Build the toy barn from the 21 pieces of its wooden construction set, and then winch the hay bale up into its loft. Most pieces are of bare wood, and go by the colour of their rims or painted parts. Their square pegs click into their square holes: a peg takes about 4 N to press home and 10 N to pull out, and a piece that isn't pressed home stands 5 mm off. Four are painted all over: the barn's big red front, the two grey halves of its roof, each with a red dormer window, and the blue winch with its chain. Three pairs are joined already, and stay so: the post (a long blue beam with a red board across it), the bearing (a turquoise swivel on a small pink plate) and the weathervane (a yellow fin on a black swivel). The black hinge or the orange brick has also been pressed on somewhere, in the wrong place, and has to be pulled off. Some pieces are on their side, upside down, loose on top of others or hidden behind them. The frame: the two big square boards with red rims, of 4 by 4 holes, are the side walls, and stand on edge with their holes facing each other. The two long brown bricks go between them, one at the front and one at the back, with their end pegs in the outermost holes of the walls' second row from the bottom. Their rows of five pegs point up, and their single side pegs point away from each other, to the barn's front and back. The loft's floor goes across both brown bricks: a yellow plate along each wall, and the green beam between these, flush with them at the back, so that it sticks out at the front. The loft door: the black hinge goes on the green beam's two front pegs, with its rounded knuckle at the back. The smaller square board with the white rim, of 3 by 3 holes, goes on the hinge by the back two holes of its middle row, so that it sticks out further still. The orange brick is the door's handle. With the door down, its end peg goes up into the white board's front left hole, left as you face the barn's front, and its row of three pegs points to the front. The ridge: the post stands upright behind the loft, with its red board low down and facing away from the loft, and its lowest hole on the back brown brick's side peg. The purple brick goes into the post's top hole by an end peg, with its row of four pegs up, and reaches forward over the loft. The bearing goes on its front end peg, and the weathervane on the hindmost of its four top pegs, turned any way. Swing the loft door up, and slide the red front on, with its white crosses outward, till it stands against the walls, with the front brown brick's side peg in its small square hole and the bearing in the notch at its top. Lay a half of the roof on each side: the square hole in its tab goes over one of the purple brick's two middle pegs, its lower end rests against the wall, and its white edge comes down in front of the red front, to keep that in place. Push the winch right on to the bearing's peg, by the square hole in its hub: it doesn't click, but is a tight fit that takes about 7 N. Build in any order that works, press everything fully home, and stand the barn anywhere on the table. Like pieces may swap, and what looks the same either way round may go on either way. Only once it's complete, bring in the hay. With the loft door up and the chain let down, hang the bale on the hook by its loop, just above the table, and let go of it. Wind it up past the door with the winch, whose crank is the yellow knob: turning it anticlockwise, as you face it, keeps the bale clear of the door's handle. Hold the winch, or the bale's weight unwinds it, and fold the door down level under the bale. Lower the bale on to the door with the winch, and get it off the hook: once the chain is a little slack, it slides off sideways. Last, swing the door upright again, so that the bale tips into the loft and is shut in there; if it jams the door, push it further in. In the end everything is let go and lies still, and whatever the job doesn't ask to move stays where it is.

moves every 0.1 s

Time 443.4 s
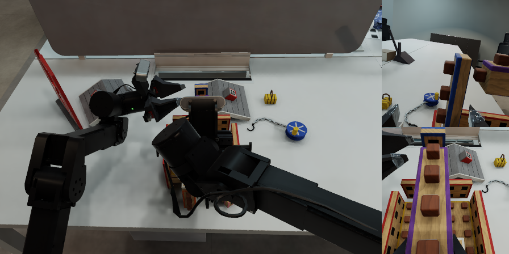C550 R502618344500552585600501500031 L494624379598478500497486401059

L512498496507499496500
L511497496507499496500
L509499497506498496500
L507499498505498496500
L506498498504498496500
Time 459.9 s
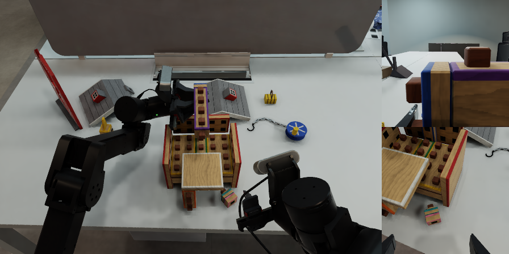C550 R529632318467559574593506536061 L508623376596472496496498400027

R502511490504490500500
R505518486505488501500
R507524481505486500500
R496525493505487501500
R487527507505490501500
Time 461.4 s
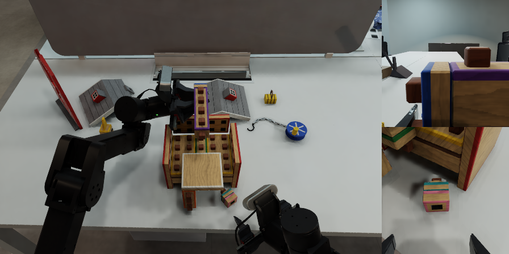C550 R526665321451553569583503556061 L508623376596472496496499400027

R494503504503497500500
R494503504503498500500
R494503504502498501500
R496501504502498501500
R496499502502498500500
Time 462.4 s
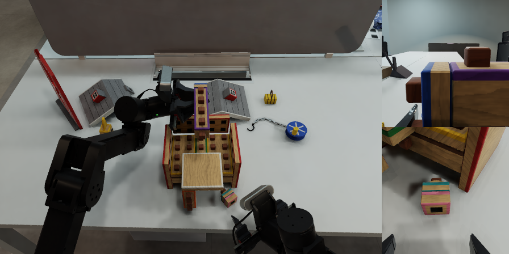C550 R525667322451552570582502557061 L508623376596472496496499400027

R498498501
R499498500
hold
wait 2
L500500500500500500534
L500500501500500500534
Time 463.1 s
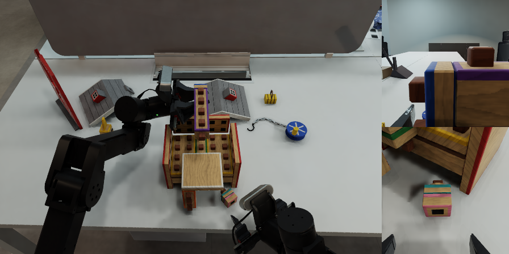C550 R524666322450552569582502557061 L508623376596472496496499400042

L495500501499500501527
L489501500498501501508
L485502500497501502500
L482501499497500502500
L482500498494500504500
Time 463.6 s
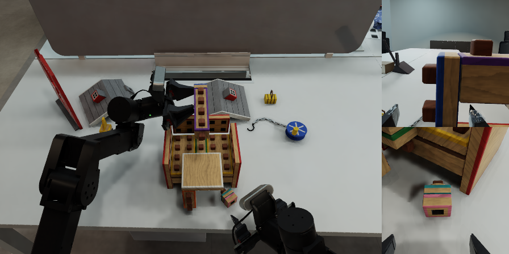C550 R524666322450552570582502557061 L502625377597474498497495400060

L482496497493500505500
L480491499493498505500
L478489501494497504500
L473482503496494503500
L468476504498492503500
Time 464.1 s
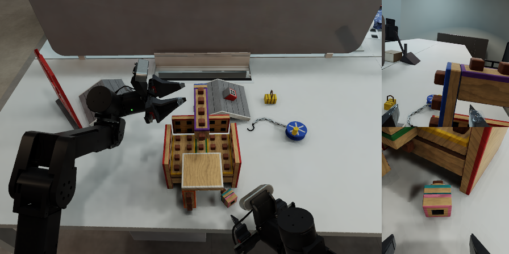C550 R524666322450552570582502557061 L491619377598480507505486401060

L461468503500488503500
L456465502500486503500
L452467499500485503500
L450471495499484504500
L457479490499486504500
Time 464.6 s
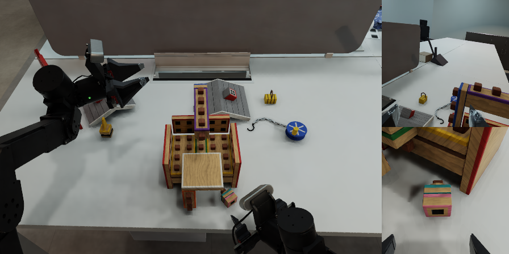C550 R524666322450552569582502557061 L469603377594486531529488405060

L465484487499488504500
L469488487498490504500
L481494492499494502500
L481496488499494503500
L475497482498491503500
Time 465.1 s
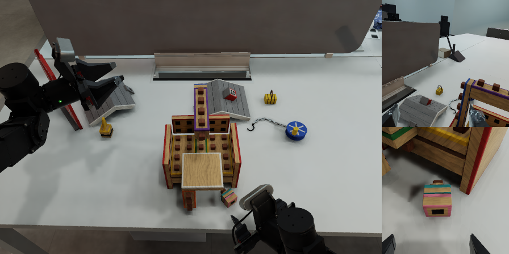C550 R524666322450552569582502557061 L457598372589491545544488411060

L470492478499489504500
L481494486500493503500
L483501484498494503500
L479505478497492504500
L475501472498491505500
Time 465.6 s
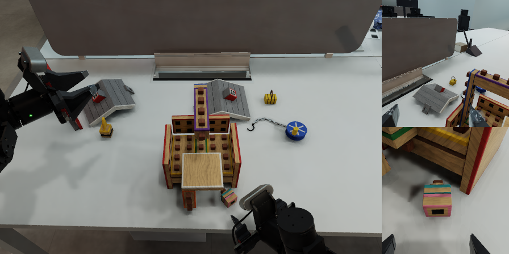C550 R524666322450552569582502557061 L445596362581498558558491419060

L484500482499494503500
L487506481497495503500
L484511475496493504500
L481510468497491505500
L489507480498495503500
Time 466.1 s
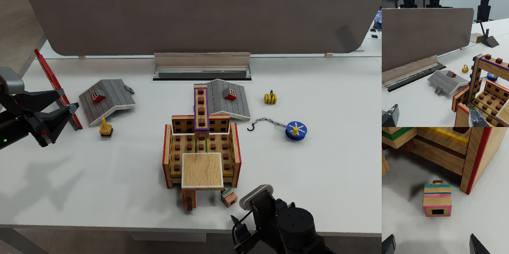C550 R524666322450552569582502557061 L437598351573505568569494427060

L492511480497495503500
L490517474496494503500
L488517468496493504500
L493512480497496503500
L495515480497496502500
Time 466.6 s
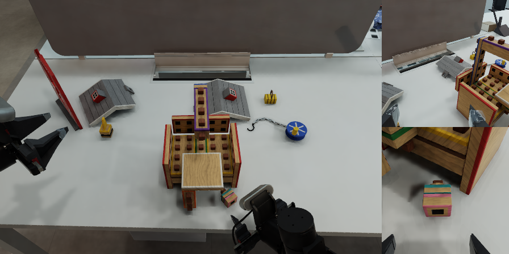C550 R524666322450552569582502557061 L432604339565512575576495435060

L494520475496495503500
L494522470495494504500
L497515480497497502500
L498518481496497501500
L498521478496496502500
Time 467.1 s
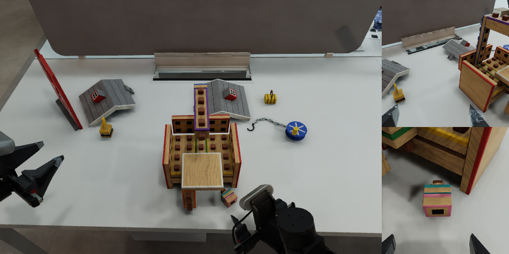C550 R524666322450552569582502557061 L430612328556520580582497443060

L499522477496496502500
L500518482496497502500
L500515486497498501500
L501513488497499500500
L501512491
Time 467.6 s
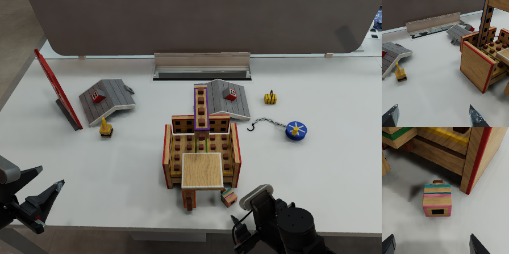C550 R524666322450552569582502557061 L429620320551526582585499448060

L501509493498499499500
L502507494
L501506495499500499500
L501506495499500499500
L502506495498500499500
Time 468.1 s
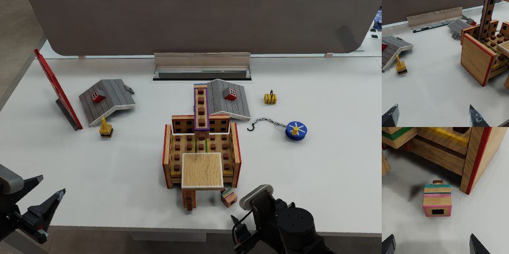C550 R524666322450552569582502557061 L429623317549528583586500449060

L501505496
L501504498
L501502499
hold
hold
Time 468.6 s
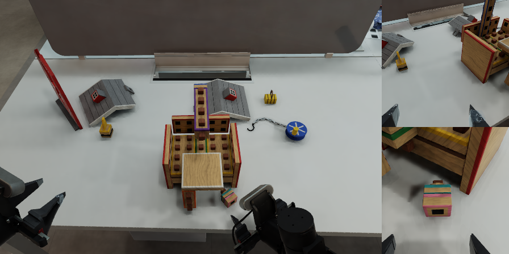C550 R524666322450552569582502557061 L429624316548529583587500450060

L502500500
L502499500
L502499500
L502499500
hold
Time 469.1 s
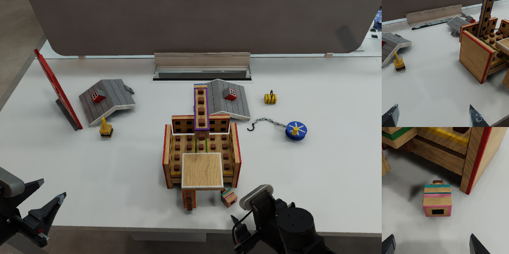C550 R524666322450552569582502557061 L429624316549529582586498449060

hold
hold
hold
hold
R495505508
R491509514501500500500
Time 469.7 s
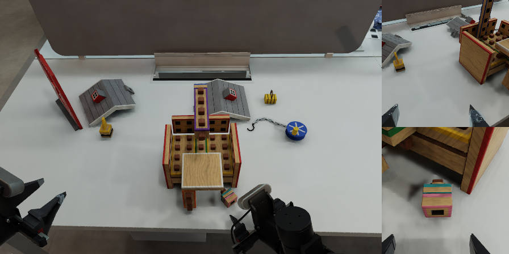C550 R523668324450553569582502557061 L429624316549529582586498449060

R489507516
R493501511503499501500
R494500509
R494502509
R494502509
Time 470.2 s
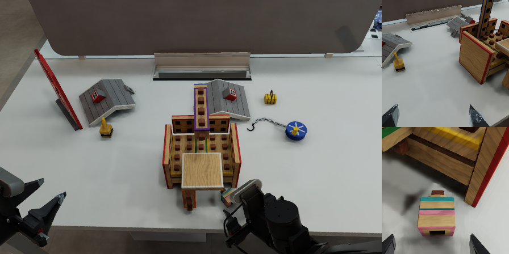C550 R520671328450552569581501558061 L429624316549529582586498449060

R495502508
R496502507
R496502507
R495501507
R496501506
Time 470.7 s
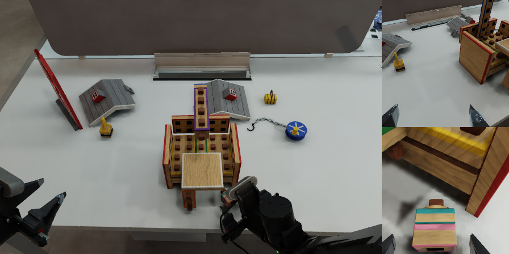C550 R518673331450552569581501558061 L429624316549529582586498449060

R498500503
hold
hold
hold
hold
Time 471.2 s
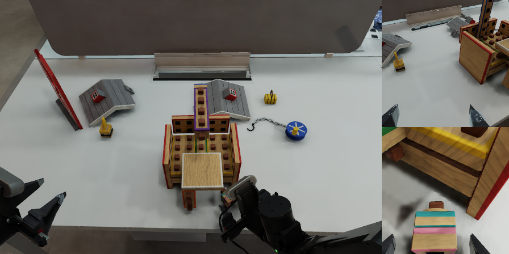C550 R518673332450551569581501558061 L429624316549529582586498449060

hold
R500500500501500500460
R500500500501500500460
R500500500501500500460
R501501500500501500470
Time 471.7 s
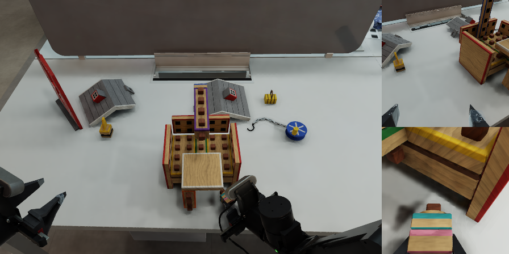C550 R518672332449550570581501558031 L429624316549529582586498449060

R501500500500501500471
R501501500500501500471
hold
hold
hold
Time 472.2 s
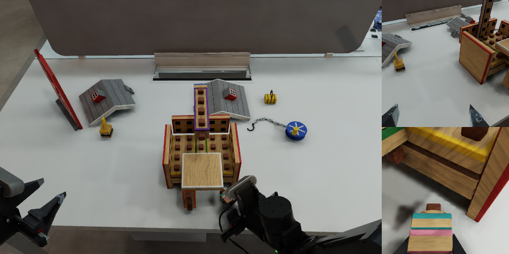C550 R518672332449550570581501558031 L429624316549529582586498449060

hold
R500488496 L507498502498502498500
R500475493498501501490 L514495505496505496500
R503468488499500501490 L515494506495505495500
R508470483 L513494506495504496500
R510474482498499500490 L512495505495504496500
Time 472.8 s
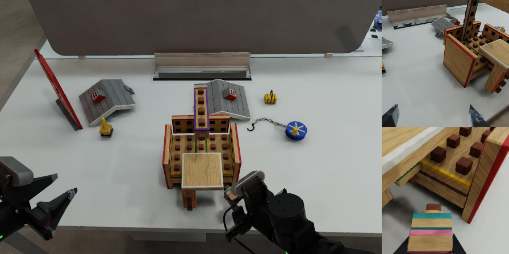C550 R520659328449549571582501558031 L436622318559530575581488442060

R512479477499498500490 L513495504495504496500
R515484472 L514496503494504496500
R515485470499497500490 L514496503494504497500
R509491480 L508497503496502498500
R510496477499497499490 L508498502496502498500
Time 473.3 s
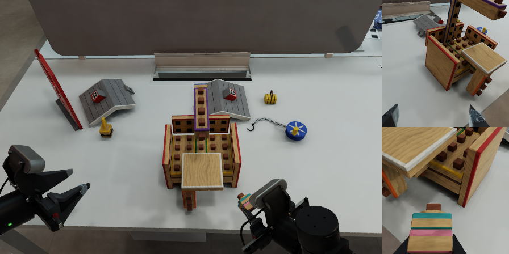C550 R527651317448547571581502559031 L443621319566532568574479437060

R514496470499497500490 L512497503495503498500
R517495466500497500490 L515496503494504497500
R511499477 L509497502495501498500
R503497479502493501490 L513497501494503498500
R498490476507488503490 L521496502492505497500
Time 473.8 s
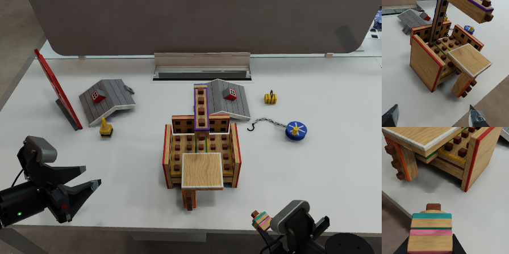C550 R532647305443543570577501563031 L451619319573534559568470433060

R485480486511484504490 L525496502491507496500
R476476499512484503490 L525497501490506497500
R479478504510488503490 L517498500493503498500
R478471507513488505490 L518497499493504498500
R474468508515486505490 L523497500491505498500
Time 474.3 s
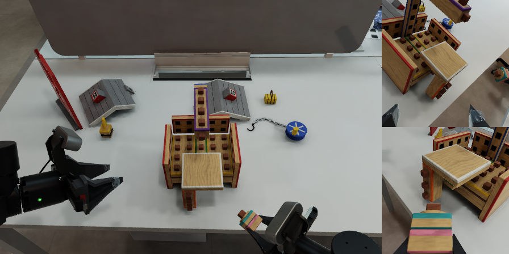C550 R523640305428531562563493577030 L462618319581537546558457431060

R480473505512489505490 L517497500494504499500
R480472505513489505490 L518498498493503500500
R477472506515487504490 L525498497491505500500
R475469506519485505490 L531498494490507499500
R476468505521485505490 L531499493489506499500
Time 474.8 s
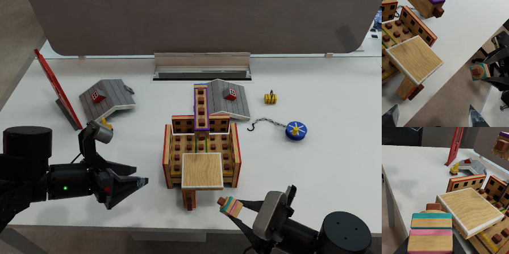C550 R513631308416516552548479585030 L475617316587540530549447431060

R478471503521485505490 L533498491489506500500
R480474502521486505490 L531498491490506501500
R487481500515491503490 L519499494493503501500
R490484499513492503490 L515500495494502501500
R490487499512492502490 L515500495495502502500
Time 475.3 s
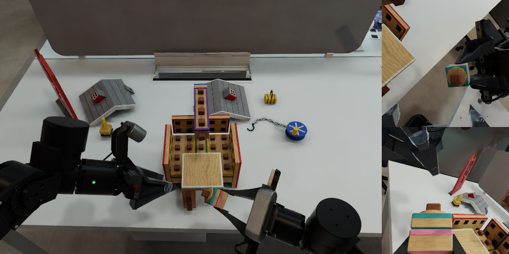C550 R506624310408502539535460585031 L487616312589543516542437434060

R491489498512493502490 L515500494496503502500
R493488498511494502490 L511500495496502501500
R494491499510494502490 L509500496497501501500
R494492498509495502490 L507499497
R495493498508495502490 L506499498499500501500
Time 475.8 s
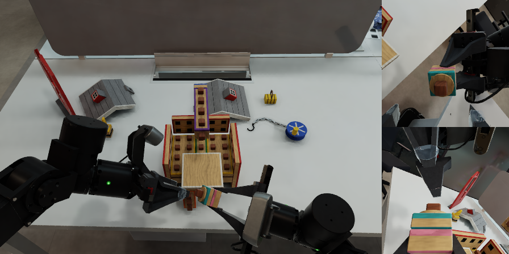C550 R503622309405496532530450581031 L493616308589545510540434436060

R495492498508495502490 L506499499499500501500
R495493498508495501490 L506498499499501501500
R496494498508496501490 L506498499499501501500
R497495499506497501490 L503499499
R498495499504498501490
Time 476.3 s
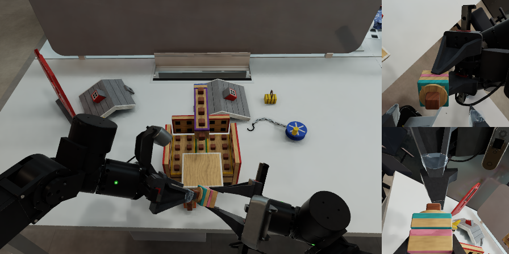C550 R502621309404493527526443578031 L496616307589545506539433437060

R499495499
R499496499
R499497499 L499499502
R499497499
R500498499
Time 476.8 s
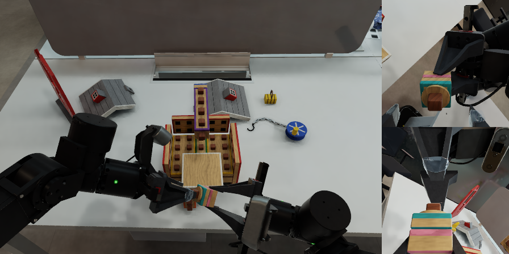C550 R501621309404492526526442577031 L496616308589546507539433437060

hold
hold
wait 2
L508505500
L515509500500499501500
L516510501
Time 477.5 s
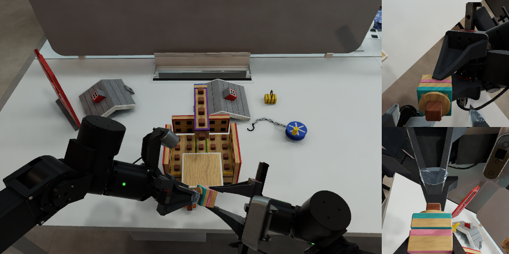C550 R501620309404492526525442577031 L499618307588547507540434437060

L509505502
L507504502
L508505502500499501500
L508506501
L507505501
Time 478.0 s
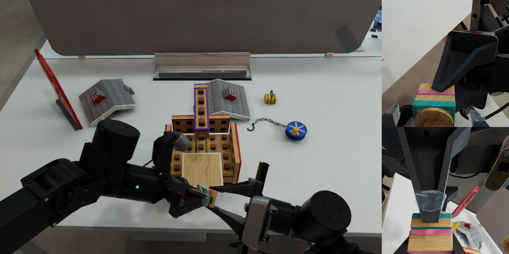C550 R501620309404492525526442577031 L503621307587548508542434438060

L507503502
L508504501
L507504501
L504503501
L502502501
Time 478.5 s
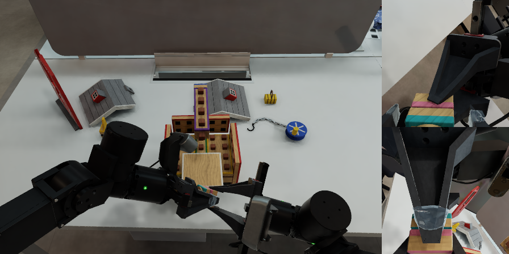C550 R501620309404492526526442577031 L505622308587548508542434437060

hold
hold
L500501500500499500460
L500501500500499500460
L500500501500500500460
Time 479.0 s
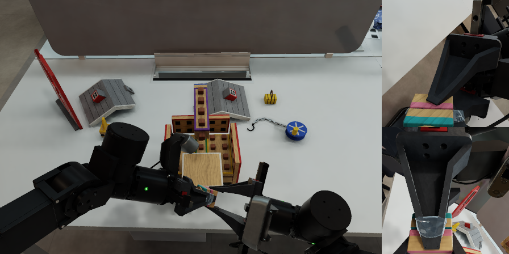C550 R501620309404492525525442577031 L506622307587548508542434438031

L500500501500500500470
L500500500500500500470
L500500500500500500470
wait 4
R500499500500500500525
R500499500500500500525
R500500500500500500520
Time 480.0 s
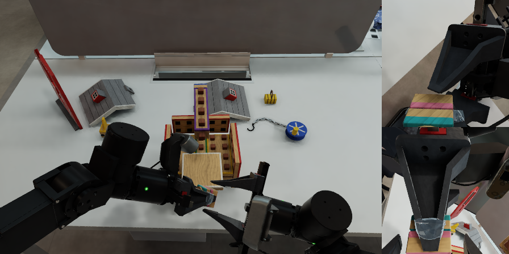C550 R502620309404491525526441577053 L506622308587548508542434438031

hold
hold
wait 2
R506502499
R511502497
R513502495
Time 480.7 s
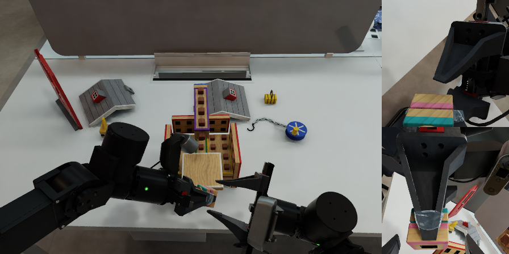C550 R504620308404491526526441577054 L506622308587548508542434438031

R507502496
R506501497
R507501497
R508501496
R507501496
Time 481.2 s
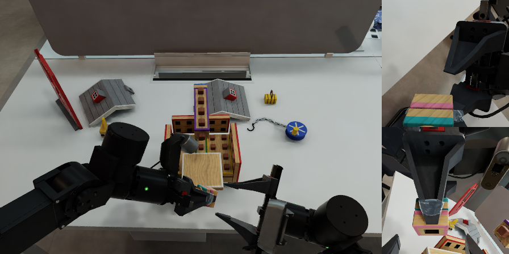C550 R508621307404492526526442577054 L506622308587548508542434438031

R507500496
R506500497
R503500498
R501501499
hold
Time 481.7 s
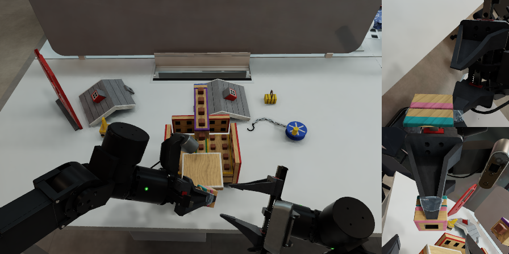C550 R509621307404491526526441577054 L506622308587548508542434438031

hold
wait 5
R503497507497502503500 L504491508505498502490
R507493515495504505500 L507481515510495504490
R508493527492504505500 L507477520516492504490
R507494535489503504500 L505480521517491505490
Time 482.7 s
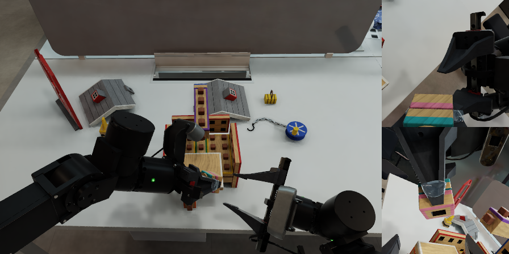C550 R512620314405489530531449580054 L508616313584550521549445433031

R504497523491502502500 L502489516512494504490
R505499523490502502500 L502490514512494503490
R507501531487502502500 L502492514513493503490
R507501530488503502500 L502491514513493502490
R505500529489501503500 L501488514513492502490
